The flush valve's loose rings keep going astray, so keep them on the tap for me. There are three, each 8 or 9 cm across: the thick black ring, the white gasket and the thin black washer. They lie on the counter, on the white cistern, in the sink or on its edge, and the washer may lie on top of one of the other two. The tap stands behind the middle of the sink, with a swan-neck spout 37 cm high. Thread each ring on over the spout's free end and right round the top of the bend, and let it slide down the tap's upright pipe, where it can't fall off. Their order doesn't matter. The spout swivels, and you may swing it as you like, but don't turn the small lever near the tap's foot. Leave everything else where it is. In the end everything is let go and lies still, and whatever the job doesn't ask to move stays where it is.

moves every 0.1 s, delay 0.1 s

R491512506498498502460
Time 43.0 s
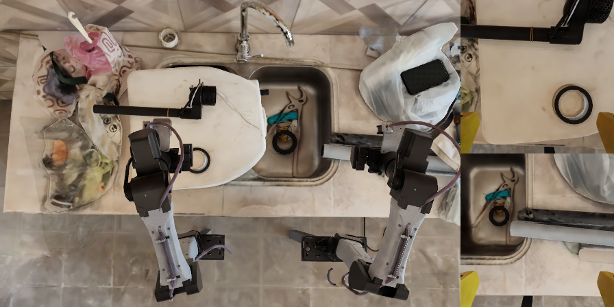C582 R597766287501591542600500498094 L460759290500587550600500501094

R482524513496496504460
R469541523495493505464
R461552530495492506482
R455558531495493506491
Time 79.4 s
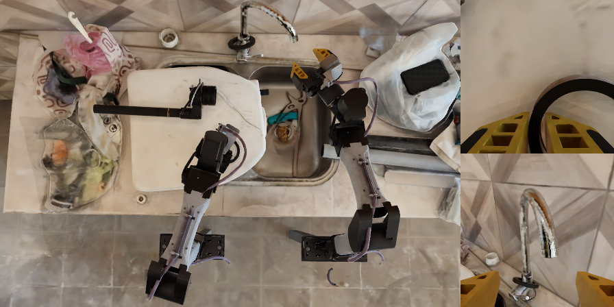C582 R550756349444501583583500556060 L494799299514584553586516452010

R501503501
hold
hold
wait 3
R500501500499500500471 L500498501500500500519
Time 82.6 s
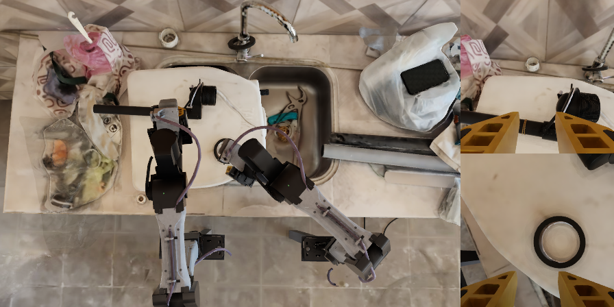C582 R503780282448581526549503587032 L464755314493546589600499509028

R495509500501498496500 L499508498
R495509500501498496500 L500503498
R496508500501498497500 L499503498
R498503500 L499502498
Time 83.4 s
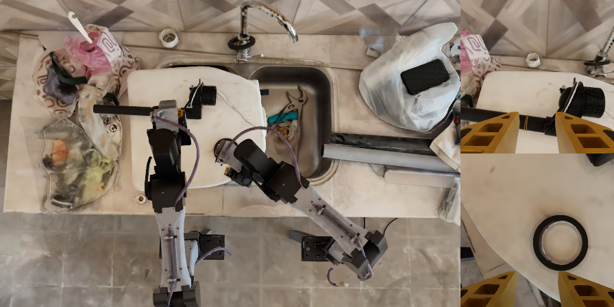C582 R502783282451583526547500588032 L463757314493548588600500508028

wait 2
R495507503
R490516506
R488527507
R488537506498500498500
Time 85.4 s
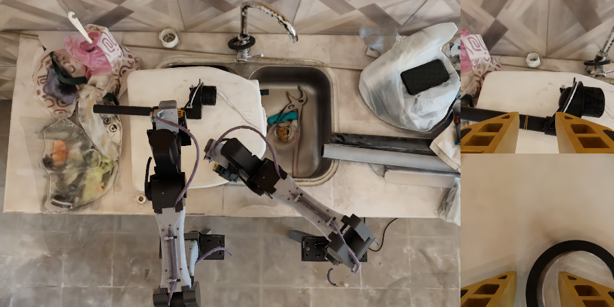C582 R493801287449582527546499589032 L463757314493548588600500508028

R502504499
R502504499
R502504499
R502504499
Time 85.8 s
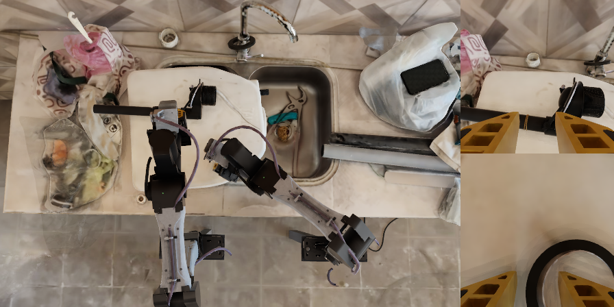C582 R493801287449582527547500589032 L463757314493548588600500508028

R502504499
R502504499
R502503499
R502503500
R502503500
R502503500
R502503500
R502503500
R502503500
R502503500
R502503500
R502502500
R502502500499501499468
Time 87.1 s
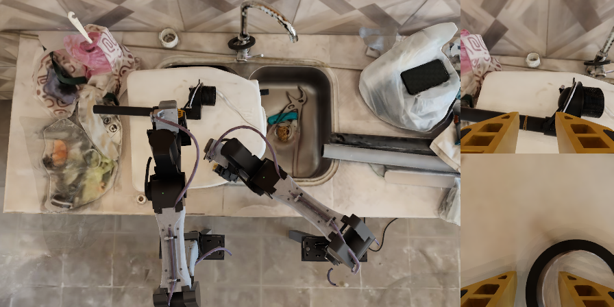C582 R493801287449582526546501589032 L463757314493548588600500508028

R501500500499501499469
R501500501500500499490
R501500501500500499491
R505491505500504500491
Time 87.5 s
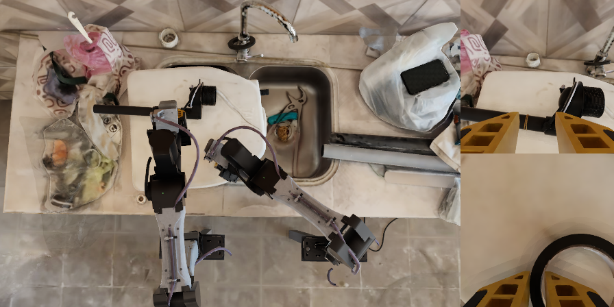C582 R493801287449582526546501589010 L463757314493548588600500508028

R510481509500507500491
R524465518501519504491
R534449527502529508491
R546436539505542516491
R549423546509549523491
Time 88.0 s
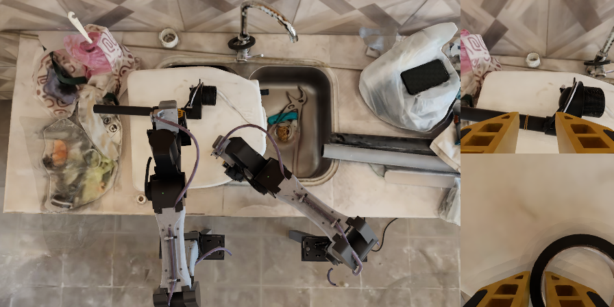C582 R501800289458586530561502579010 L463757314493548588600500508028

R548421544511551530491
R547427543512552534491
R543439541511550537491
R540445541511548540491
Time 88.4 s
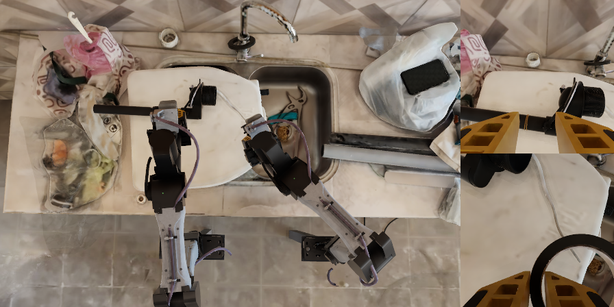C582 R516785303464573558591513541010 L463757314493548588600500508028

R534449542512544544491
R529451542513540548491
R522455541514535551491
R518459540515531553491
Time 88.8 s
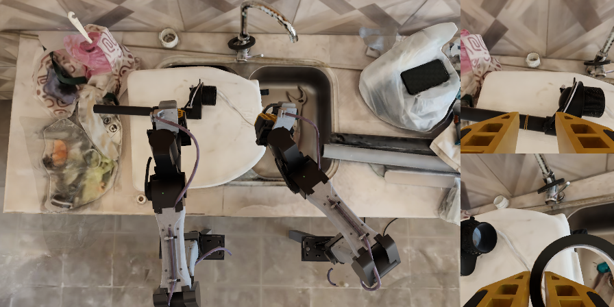C582 R525778318471551581589546502010 L463757314493548588600500508028

R513467538515525555491
R511478537514521555491
R511486533512516556491
R511485530512512557491
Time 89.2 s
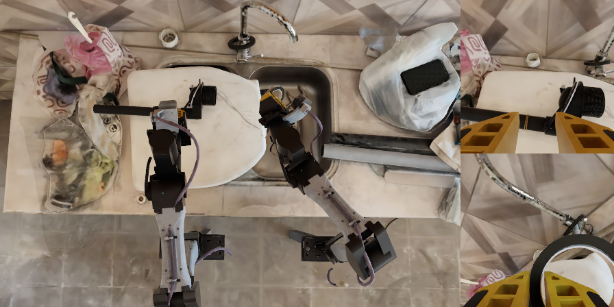C582 R528772331476520595551586495010 L463757314493548588600500508028

R514481527513508558491
R516479525514505558491
R517479522512503552491
R516479519511501546491
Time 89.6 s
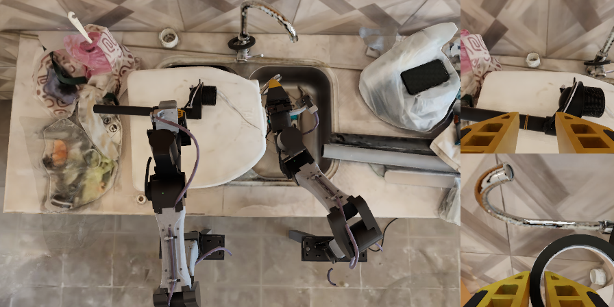C582 R531772339482496598504600504010 L463757314493548588600500508028

R511476512509500532491
R507472507507499520491
R503467504508499512491
R503465503508499509491
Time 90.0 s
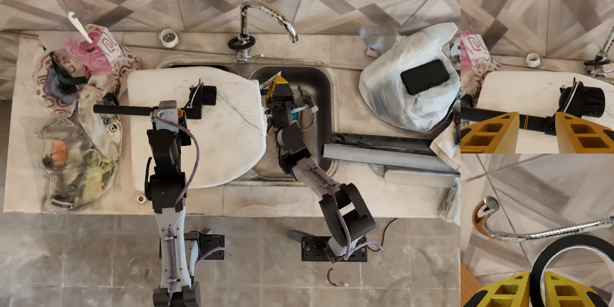C582 R535775343488490599472596507009 L463757314493548588600500508028

R502466503509499507491
R502465503509499506491
R501467503508499505491
R500474501506499503491
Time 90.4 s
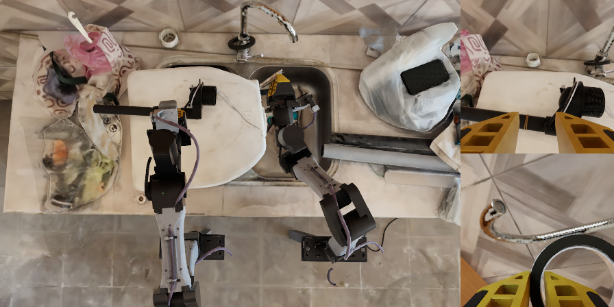C582 R536772344489487598468594509009 L463757314493548588600500508028

R500481499504499502491
R499486498503499501491
R499488498503499501491
R500490498
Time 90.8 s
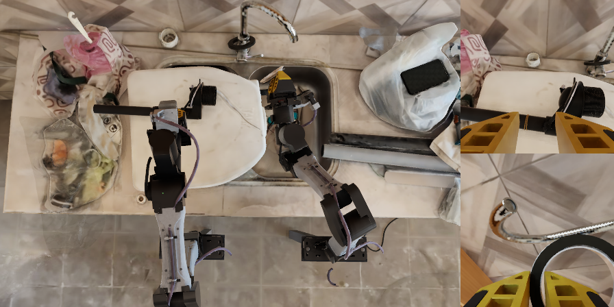C582 R536769344490484598466593512009 L463757314493548588600500508028

R500493498
R499496499
hold
hold
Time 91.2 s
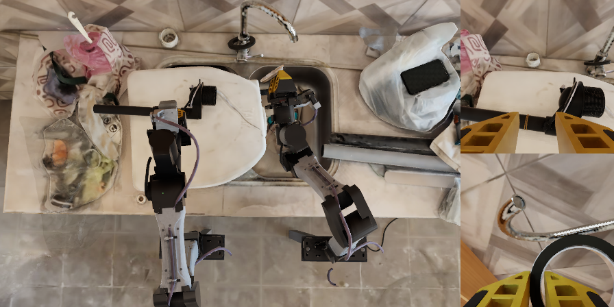C582 R536767344489482598465593513009 L463757314493548588600500508028

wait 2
R511505502502504499491
R523509504503508497491
R538521506503514494491
R547537508501518491491
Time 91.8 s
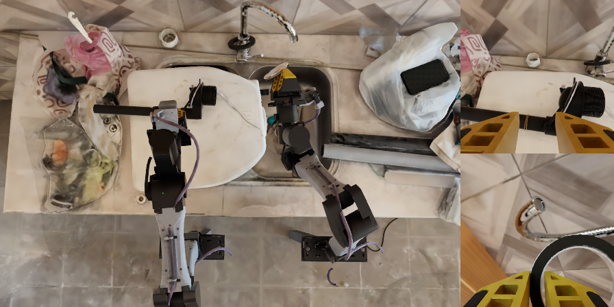C582 R540761344493472596463590523009 L463757314493548588600500508028

R543541522499515500491
R535537536498509509491
R521517538500502515491
R510495534504498519491
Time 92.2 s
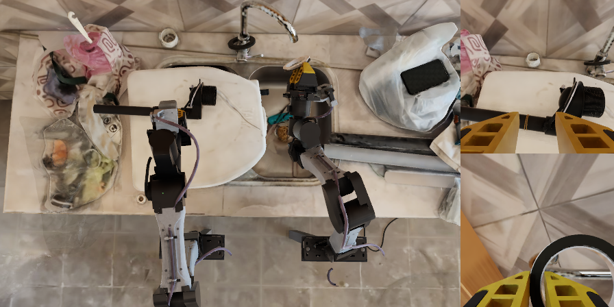C582 R554763350507465594464587535009 L463757314493548588600500508028

R500492524502496515491
R494500519499496510491
R495515514496498505491
R496521511495499502491
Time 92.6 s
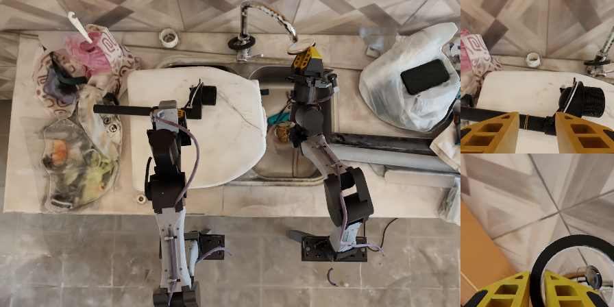C582 R555753356510459591450577540009 L463757314493548588600500508028

R496526510494499500491
R496527510493500500491
R497527509494500500491
R497526509494500499491
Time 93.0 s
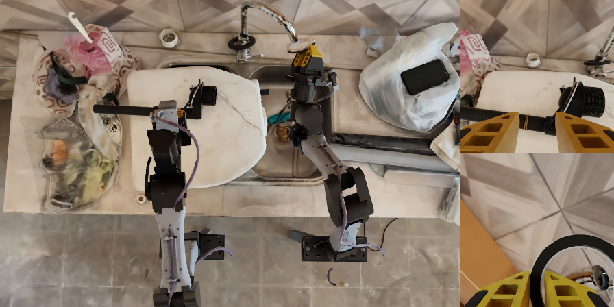C582 R555753356510459591449576540009 L463757314493548588600500508028

R497522507495500499491
R498513504497500500491
R500506501
R500503500
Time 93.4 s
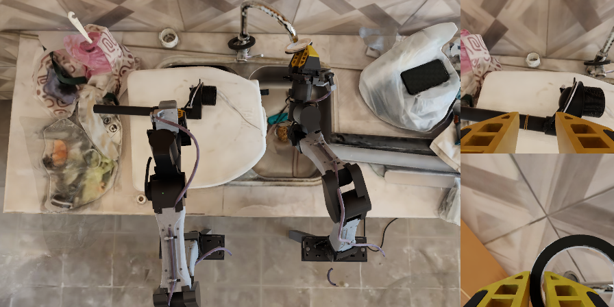C582 R554758359509463592449578536009 L463757314493548588600500508028

R500502500
R500502500
R501502500
R501502500
R500502500
R500502500
R500502500
R500502500
hold
R498497500
R496493499
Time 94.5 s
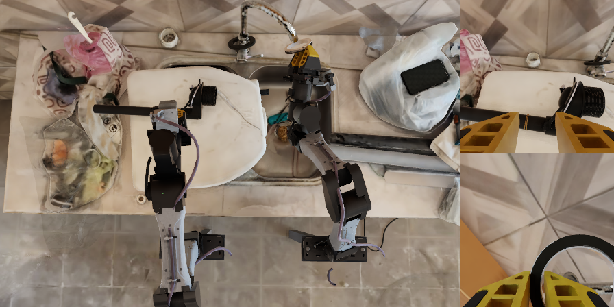C582 R554759359510464593449578536009 L463757314493548588600500508028

R494487501501499501491
R493480501503498502491
R492473502505498503491
R491472503505497504491
